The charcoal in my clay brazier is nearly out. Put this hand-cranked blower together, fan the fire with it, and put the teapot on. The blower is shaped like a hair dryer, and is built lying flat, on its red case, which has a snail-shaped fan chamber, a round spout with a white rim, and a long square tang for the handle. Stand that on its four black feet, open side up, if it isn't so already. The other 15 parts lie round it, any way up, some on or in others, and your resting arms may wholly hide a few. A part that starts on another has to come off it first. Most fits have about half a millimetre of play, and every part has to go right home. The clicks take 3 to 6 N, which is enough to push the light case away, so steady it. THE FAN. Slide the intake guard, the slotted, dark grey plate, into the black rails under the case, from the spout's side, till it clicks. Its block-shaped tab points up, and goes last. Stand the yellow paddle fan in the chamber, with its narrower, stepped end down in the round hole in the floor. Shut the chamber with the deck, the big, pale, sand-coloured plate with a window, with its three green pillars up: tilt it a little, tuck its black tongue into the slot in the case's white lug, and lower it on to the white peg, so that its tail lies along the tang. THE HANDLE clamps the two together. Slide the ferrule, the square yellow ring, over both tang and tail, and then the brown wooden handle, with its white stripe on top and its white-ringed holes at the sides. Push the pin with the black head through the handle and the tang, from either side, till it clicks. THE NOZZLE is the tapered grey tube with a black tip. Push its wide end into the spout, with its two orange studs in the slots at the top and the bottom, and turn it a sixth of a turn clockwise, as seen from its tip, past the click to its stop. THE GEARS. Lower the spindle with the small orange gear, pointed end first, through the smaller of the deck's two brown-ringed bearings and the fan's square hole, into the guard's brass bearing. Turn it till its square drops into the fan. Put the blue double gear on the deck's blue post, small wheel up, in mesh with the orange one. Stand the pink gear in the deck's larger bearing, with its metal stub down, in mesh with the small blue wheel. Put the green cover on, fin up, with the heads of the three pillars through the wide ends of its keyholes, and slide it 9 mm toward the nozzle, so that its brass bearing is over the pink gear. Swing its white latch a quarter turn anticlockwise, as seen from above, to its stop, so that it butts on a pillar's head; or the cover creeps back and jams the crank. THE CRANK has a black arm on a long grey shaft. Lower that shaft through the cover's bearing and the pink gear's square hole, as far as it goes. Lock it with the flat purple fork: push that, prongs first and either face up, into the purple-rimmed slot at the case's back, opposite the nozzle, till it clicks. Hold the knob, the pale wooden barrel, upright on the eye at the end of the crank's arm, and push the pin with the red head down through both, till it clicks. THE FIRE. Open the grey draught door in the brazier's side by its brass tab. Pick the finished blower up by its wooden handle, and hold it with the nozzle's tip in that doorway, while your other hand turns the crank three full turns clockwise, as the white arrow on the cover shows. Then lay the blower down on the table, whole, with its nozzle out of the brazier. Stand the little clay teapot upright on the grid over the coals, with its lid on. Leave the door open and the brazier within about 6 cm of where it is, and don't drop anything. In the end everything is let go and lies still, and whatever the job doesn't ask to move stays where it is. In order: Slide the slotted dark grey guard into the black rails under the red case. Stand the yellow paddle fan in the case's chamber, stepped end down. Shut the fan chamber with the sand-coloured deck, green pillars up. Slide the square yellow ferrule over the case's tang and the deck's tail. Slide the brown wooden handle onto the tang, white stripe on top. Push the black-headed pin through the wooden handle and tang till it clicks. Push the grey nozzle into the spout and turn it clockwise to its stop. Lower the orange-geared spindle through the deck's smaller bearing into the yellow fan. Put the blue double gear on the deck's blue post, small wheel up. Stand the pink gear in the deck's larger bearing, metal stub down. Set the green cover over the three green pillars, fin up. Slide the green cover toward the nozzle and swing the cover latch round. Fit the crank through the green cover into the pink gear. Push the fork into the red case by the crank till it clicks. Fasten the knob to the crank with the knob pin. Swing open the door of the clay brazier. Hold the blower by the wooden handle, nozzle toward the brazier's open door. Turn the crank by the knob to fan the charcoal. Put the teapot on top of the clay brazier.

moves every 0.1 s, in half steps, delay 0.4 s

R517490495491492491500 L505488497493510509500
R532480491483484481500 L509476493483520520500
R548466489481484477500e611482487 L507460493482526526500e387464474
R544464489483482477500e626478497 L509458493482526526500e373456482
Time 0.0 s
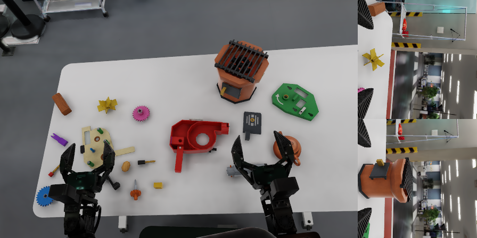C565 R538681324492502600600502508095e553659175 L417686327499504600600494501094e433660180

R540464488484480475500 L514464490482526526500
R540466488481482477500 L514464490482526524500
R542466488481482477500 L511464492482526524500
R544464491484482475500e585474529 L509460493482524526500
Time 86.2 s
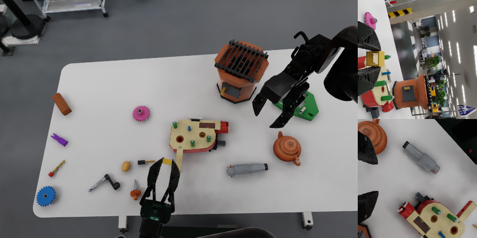C565 R546690329469592476437499578047e592613267 L477688308526501597595520474025e392651208

R488492498486514514500 L527452535519516509490
R484488496483514516500 L531444537521518511490
R486490496484512514500e484498510 L525452534519514511490
R486490496484514514500e484498510 L525450536519514509490
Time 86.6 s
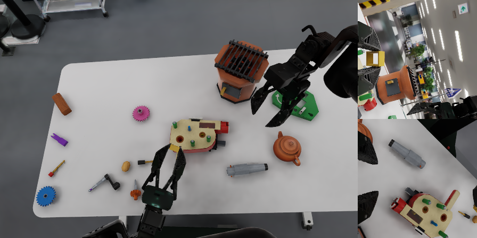C565 R543687329459586470444502583047e589614269 L482680313536492593590529467026e391650214

R490492496482514511500 L531448537519518511490
R490492496484512512500 L525448534519514509490
R486492496484512514500 L525448534521514509490
R486488496481514515500 L531448537521518511490
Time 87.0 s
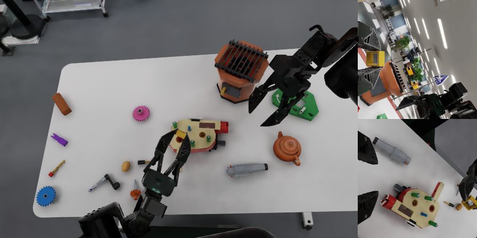C565 R538684328445576465452506588047e586616270 L489670320549484586582541461026e390649221

R486490496484514514500 L525450536519516509490
R484488496481516515500 L511470520510506504490
R481484495477518521500 L503492507
R479484495474520522500
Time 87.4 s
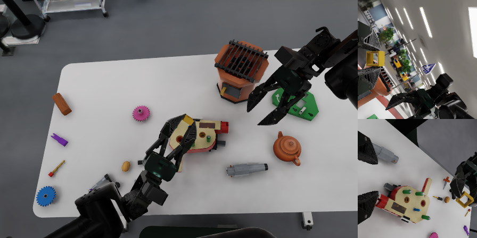C565 R536681328435566462459512590047e583617271 L495660327561477576574552457026e391648228

R477484494475520520500 L503498496
R479484495475518520500 L503498496
R481482495476518523500e509510491 L502498498
R481484495474520522500
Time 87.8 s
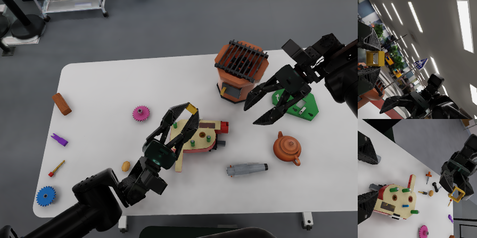C565 R531678327422550462469521593047e581620270 L496656330563475573571556458026e391648231

R485492490473518518500
R483486491475518520500
R481484493477518521500
R481482493477518521500
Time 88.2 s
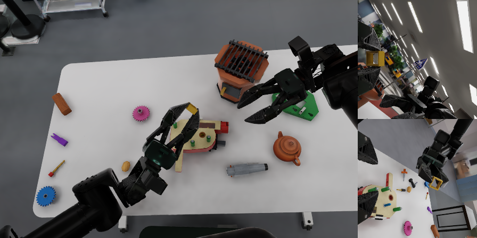C565 R526673327411530467477532592047e582623268 L497656330563475573572555457026e391648231

R481482493474520522500
R479484493474520522500
R481484491474518522500
R479484493476516523500
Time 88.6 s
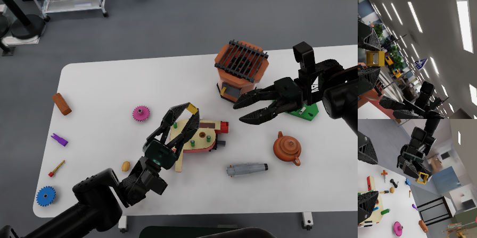C565 R522669327404511476483545588047e587626264 L497656330563475573572555457026e391648231

R479486493477518521500
R479486495475518520500
R479488493474518522500
R477492494483512516500
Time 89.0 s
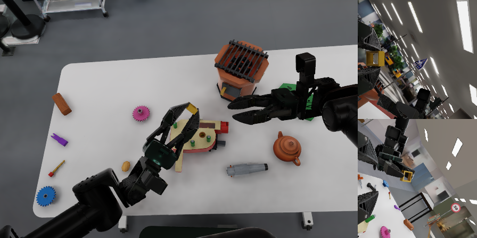C565 R518665327401494488487556582047e591630258 L497656330563475573572555457026e391648231

R481498491491504507500
R486492498495502503500
R488494500497502504500
R490496498497504504500
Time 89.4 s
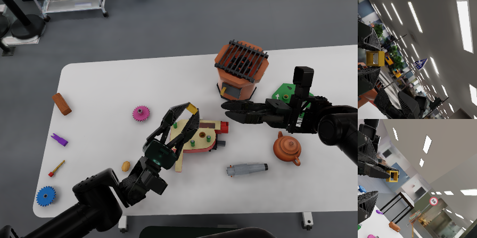C565 R512662326403478504488568573047e595634252 L497656330563475573572555457026e391648231

R488496498495504503500
R486496496
R494498499
hold
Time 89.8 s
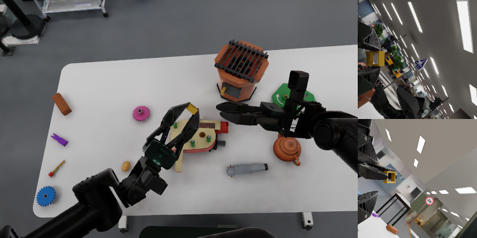C565 R509661327403476507488569571047e595635251 L497656330563475573572555457026e391648231

hold
hold
hold
R480494501498502502500
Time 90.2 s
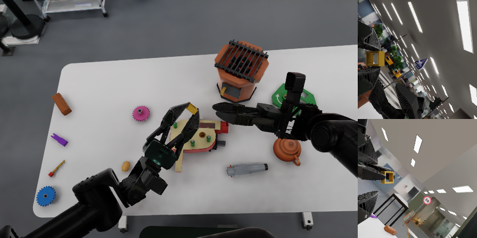C565 R507660327404475508488570571047e595636250 L497656330563475573572555457026e391648231

R462490500
R460488496
R468488499
R473492502
R477492503
R482492501
R484492502
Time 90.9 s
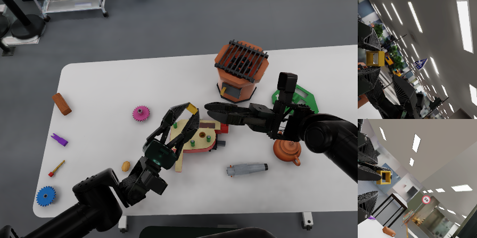C565 R501658327404475509488571570047e594637250 L497656330563475573572555457026e391648231

R488494500
R488494500
R488496502
R484494502
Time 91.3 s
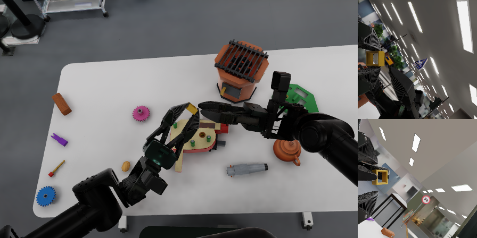C565 R497657327404475509488571570047e592637251 L497656330563475573572555457026e391648231

R490496500
R496496499
R500498500500500500460
R500498500500500500460
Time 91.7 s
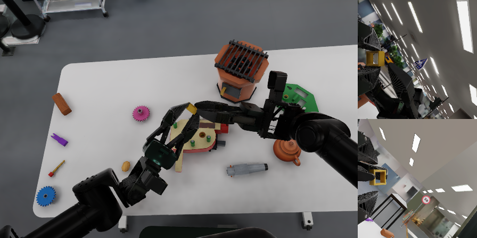C565 R495657327404475509488571570047e592637251 L497656330563475573572555457026e391648231

R500500500500500500460
R500500500500500500473
R500498500500500500473
R500500500500500500473
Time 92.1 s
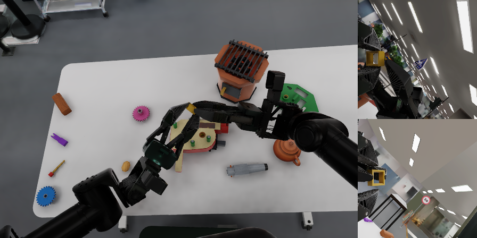C565 R494657327404475509488571570027e591638251 L497656330563475573572555457026e391648231

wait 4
L500500500500500500514
L500500500500500500508
L500500500500500500506
hold
hold
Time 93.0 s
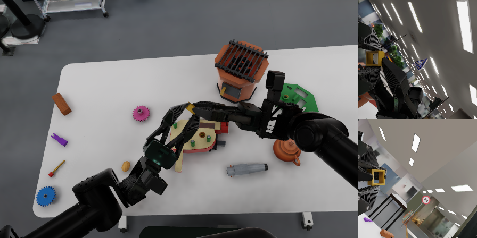C565 R494657327404475509488571570027e591638251 L497656330563475573572555457026e391648231

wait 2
L493504491
L485506481
L476510472
L475510468
L478510472
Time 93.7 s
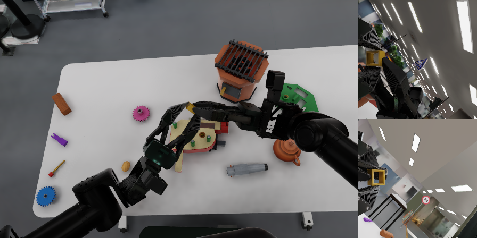C565 R494656327404474509488571570027e591638251 L496656329563475574572555457032e391647231

L483506477
L485504481
L486504484
L490504486
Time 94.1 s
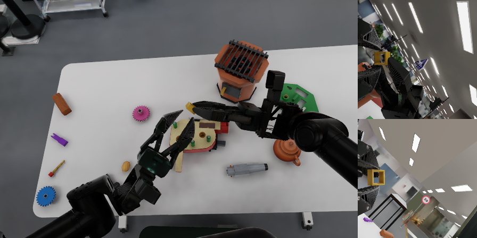C565 R494656327404474509488571570027e591638251 L492658324563475574572555457032e388645228

L490502486
L490502486
L490502488
L493502491
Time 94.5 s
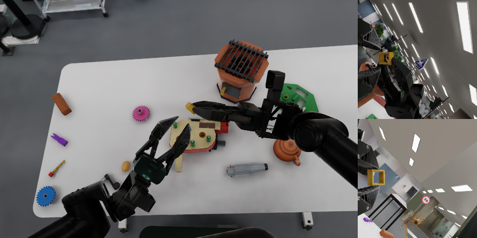C565 R494656327404474509488571570027e591638251 L489659321563475574572555457032e385644226

L497500493
hold
hold
hold
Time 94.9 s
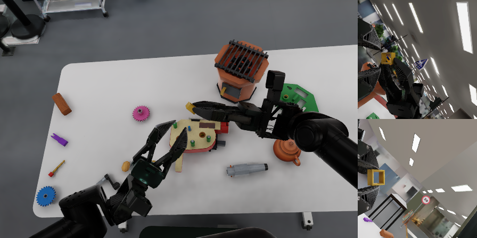C565 R494656327404474509488571570027e591638251 L487660319563475574572555457032e384643225

hold
L478496497
L458494494
L443486514
L442474534
L452472537
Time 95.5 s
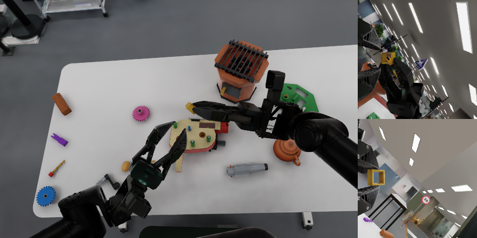C565 R494656327404474509488571570027e591638251 L487660318563475573572555457032e383642225

L452472537
L450472535
L450474537
L472482524
